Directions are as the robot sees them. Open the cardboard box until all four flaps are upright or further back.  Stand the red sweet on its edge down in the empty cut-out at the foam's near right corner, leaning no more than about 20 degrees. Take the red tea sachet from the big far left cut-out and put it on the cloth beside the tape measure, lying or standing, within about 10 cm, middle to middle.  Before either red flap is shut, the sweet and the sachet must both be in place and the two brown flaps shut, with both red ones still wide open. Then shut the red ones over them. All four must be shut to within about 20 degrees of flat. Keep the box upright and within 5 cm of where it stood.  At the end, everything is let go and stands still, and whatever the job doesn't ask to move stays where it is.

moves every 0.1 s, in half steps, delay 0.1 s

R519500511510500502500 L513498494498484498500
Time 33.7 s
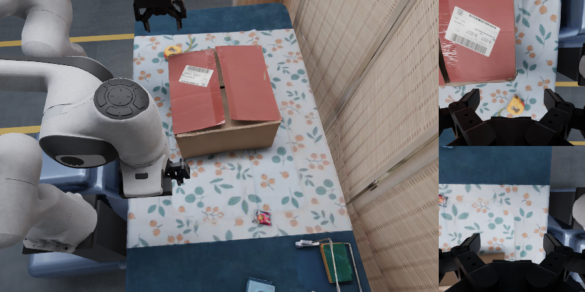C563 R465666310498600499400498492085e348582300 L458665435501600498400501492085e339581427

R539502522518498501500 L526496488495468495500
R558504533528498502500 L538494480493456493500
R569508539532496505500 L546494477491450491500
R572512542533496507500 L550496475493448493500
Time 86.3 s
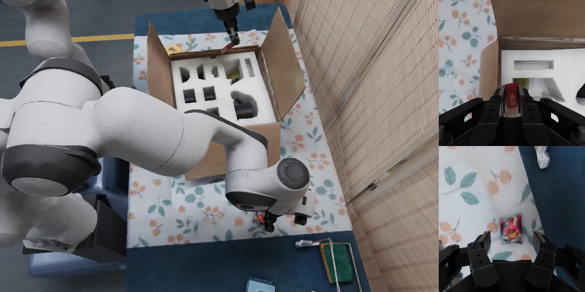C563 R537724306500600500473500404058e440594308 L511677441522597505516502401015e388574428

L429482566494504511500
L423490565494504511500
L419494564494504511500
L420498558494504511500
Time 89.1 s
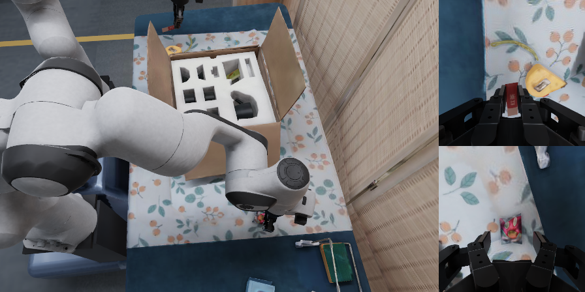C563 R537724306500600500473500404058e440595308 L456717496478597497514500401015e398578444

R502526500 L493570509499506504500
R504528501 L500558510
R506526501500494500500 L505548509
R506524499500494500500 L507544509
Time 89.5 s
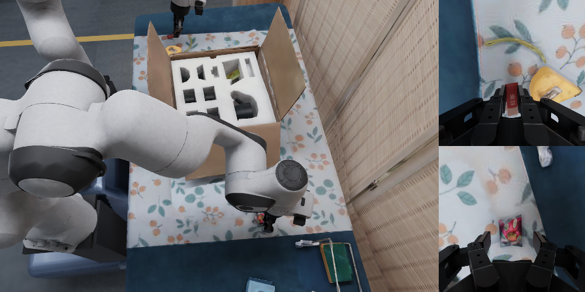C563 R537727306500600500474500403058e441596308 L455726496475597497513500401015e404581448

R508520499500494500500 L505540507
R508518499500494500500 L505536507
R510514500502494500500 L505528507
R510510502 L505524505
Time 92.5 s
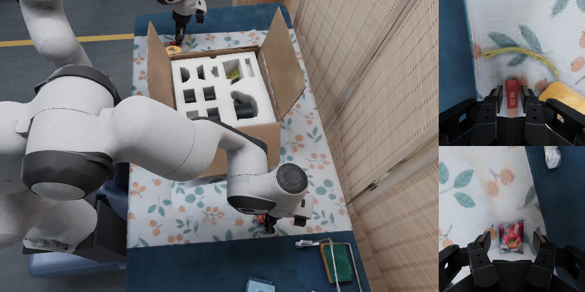C563 R538732306499600500477500403058e444599308 L455737498476597498512501401030e412586452

R502518500 L501496496
R504516499 L503492496
R504518499 L503492496
R506518499 L503492496
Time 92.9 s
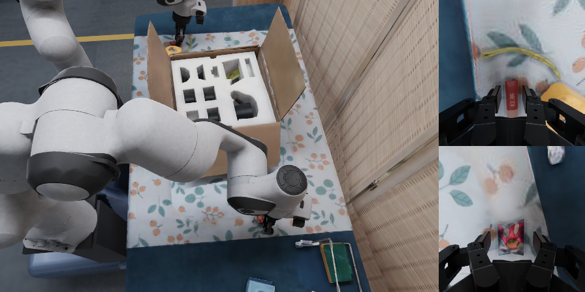C563 R537734306498600500477500403058e445600308 L455737498476597498512501401030e412586452

R506516499 L503492496
R508518499 L503492496
R508520499 L503492496
R508518499 L503492496
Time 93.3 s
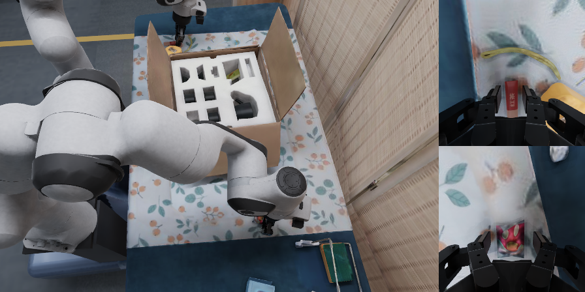C563 R537737306498600500477500403058e446601308 L455737498476597498512501401030e412586452

R508518499 L501492496
R508518499 L500492498
R508516499 L498492498
R508518499 L498492498
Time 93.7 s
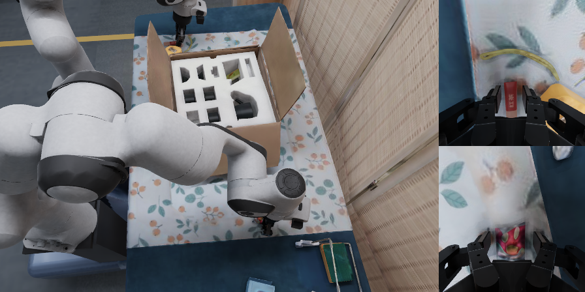C563 R537739306498600500477500403058e447602308 L455737497476597497512500401030e412586452

R508520499 L498492498
R508518499 L498492498
R508516499499498496472 L498492498
R500500500500500500472 L500500500
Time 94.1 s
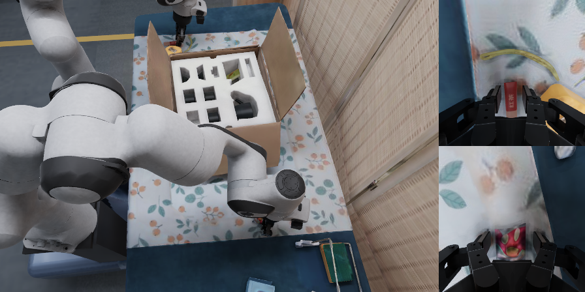C563 R537740307498600501477500403056e448603308 L456737497476597497512500401030e412586452

R500500500500500500474
R496502499500500500484
R493504495500500502493
R492504497500500502493
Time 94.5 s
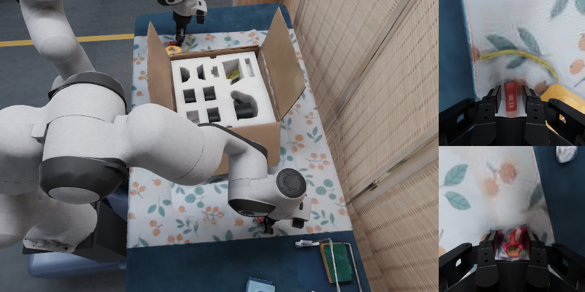C563 R538739307498600501477501403037e448602308 L456737498476597497512500401030e412586452

R492504497500500502493
R492478497498500502463 L498456500
R492454497 L500410500
R491414491 L505366497
R490380484 L509338493
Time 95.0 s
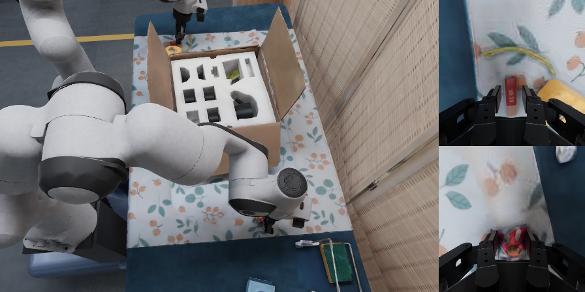C563 R538736307498600502477501403037e446600307 L456730498475597496513499401030e407583450

R483356481503510505490 L511328481
R475348478510518512490 L513330470
R466348483516528517490 L518340452
R461356490519536521490 L523350443
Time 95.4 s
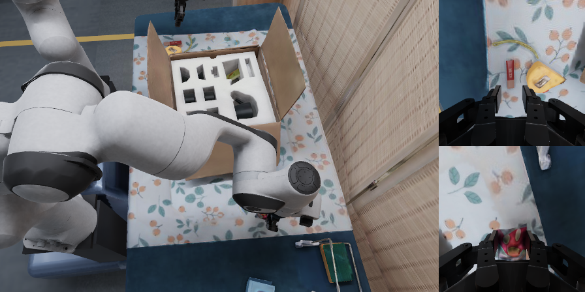C563 R537719306494600505473504404037e440594306 L458707497475597496512499401030e395577443

R453364503521540523490 L529360430501498496500
R450370512523542524490 L532368422497496495500
R441378525522544526490 L536376412491494493500
R436382535520544525490 L537382407487492492500
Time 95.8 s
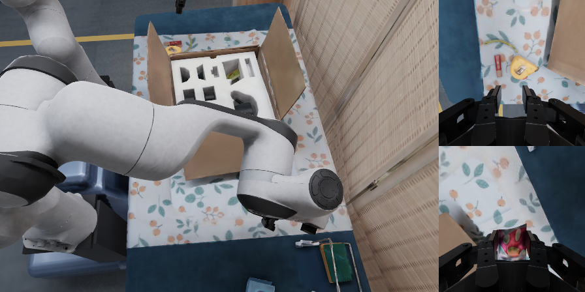C563 R531696306484596522454513412037e431587303 L464683485478597493510496401030e383574434

R428390548520544527490 L538392399485492492500
R424398557520546527490 L539400395483492491500
R426418559516542525490 L536418400485492492500
R431436556515538523490 L530434410489492494500
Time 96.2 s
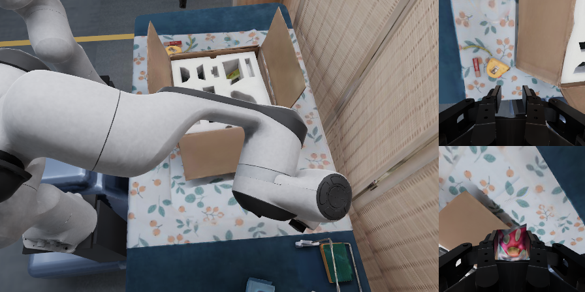C563 R524681314479591536438517423037e425584302 L470669471483597485511486402030e377573431

R429452554513534520490 L527446417490492496500
R440470537507526517490 L517466442492492497500
R439476539507526517490 L517470440492492497500
R436478545507528517490 L518470436492490497500
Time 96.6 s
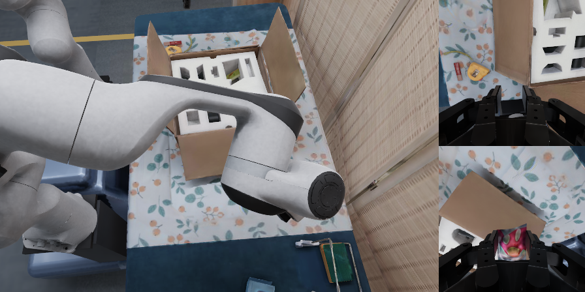C563 R518673323477585548427517434037e419580302 L475660458487597478511479403030e373573429

R433476554509530520490 L520466424490490496500
R441480541505526517490 L516472438494492499500
R438482545505526517490 L516472434494492499500
R437484551507528517490 L517474430492492497500
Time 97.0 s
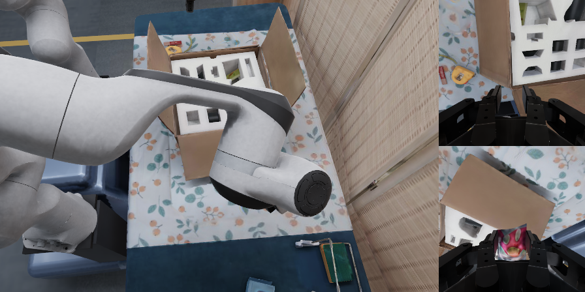C563 R513670330476580555421516441037e415579302 L477656449490596473512474404030e372573428

R434484561509530520490 L520472420490492496500
R442490546505524517490 L514480437492492497500
R442494550505526517490 L514482433492492497500
R443496556507528517490 L515482427492490497500
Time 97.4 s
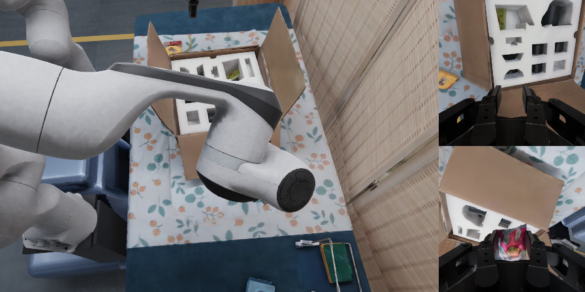C563 R507666339477574563414514451037e410577303 L481651436493594467511467406030e371573427

R440498563509530520490 L517482418490490496500
R448502549504526515490 L514488435494490497500
R450506551504526515490 L516490434494490497500
R449506557503530517490 L519494428493490495500
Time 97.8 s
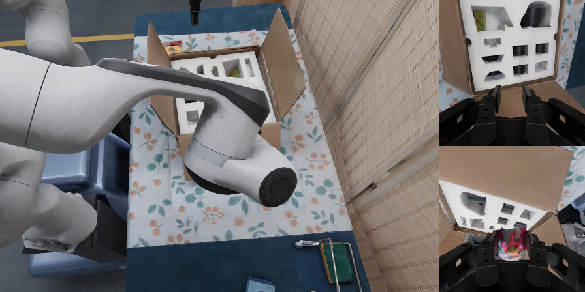C563 R502665348478567571409511461037e406576304 L483648425494592461512462408030e370573426

R447506565505532519490 L523494419491490493500
R452508549502526516490 L520498436495490493500
R452510551503526517490 L516502434495490493500
R451512555505528517490 L515506427493488493500
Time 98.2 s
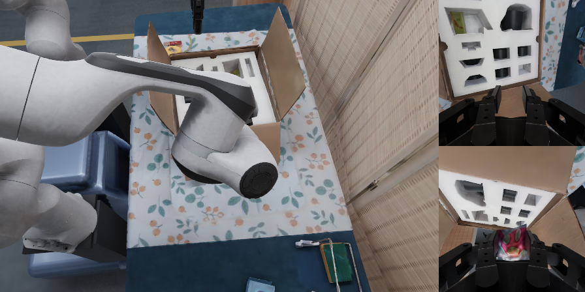C563 R498664357481561577405507470037e401575305 L486646413497590456511456411030e369573426

R450514563507532519490 L515508417491488493500
R454516548502526516490 L510512435495488495500
R462514524498518512490 L508514432495488495500
R471512506495514509490 L509516429493488493500
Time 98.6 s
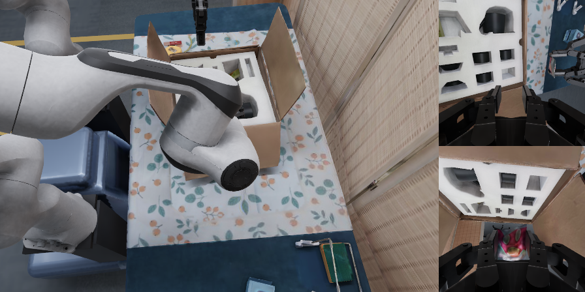C563 R495664366484555582402503479037e399574306 L488646402499587451510452413030e369573425

R479510495493512507490 L510516423493488493500
R481510493493510505490 L506518438495488495500
R481512493493510505490 L502518446497488495500
R483512493493510505490 L503518454497488495500
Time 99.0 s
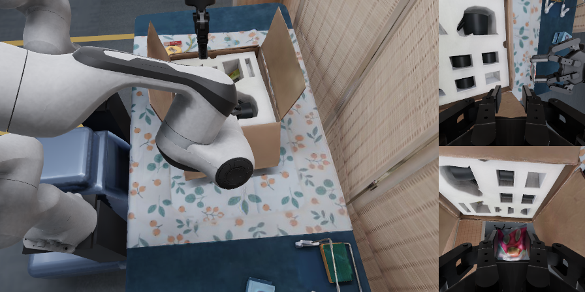C563 R494664367485555582402502481037e397574306 L489646390502585447510447416030e369573424

R483512493493508505490 L502518460497488495500
R481512493493508505490 L501518466496488497500
R481512495493508505490 L500516472498490498500
R481512495493508505490 L501516478498490498500
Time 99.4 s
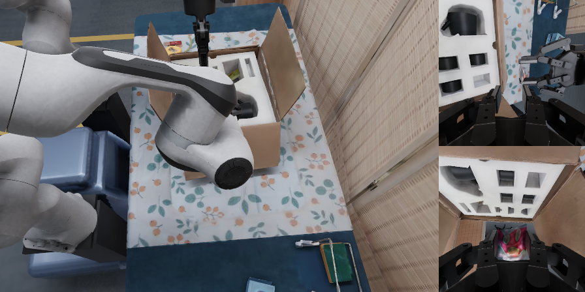C563 R494664367485555582402503481037e397574306 L490647383504583444510444418030e369573424

R481512495493508505490 L501516482500490498500
R481512493493508507490 L502516484500490498500
R481514493493508507490 L502516484500490498500
R483510495493506505490 L502516484500488498500
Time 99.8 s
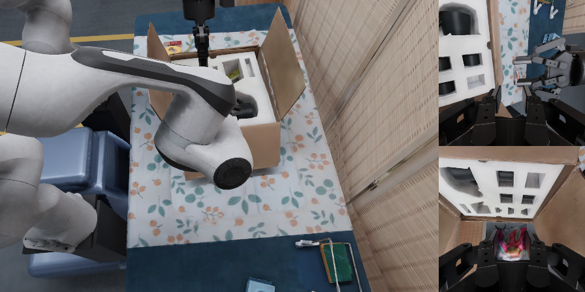C563 R493664366486555582402502482037e397574306 L490647380505582443509443418030e369573424

R486510496495506503490 L502516488500490498500
R488508496495506503490 L501516494502490500500
R488508496495504503490 L500516500502490500500
R488508498495504503490 L502514502502490500500
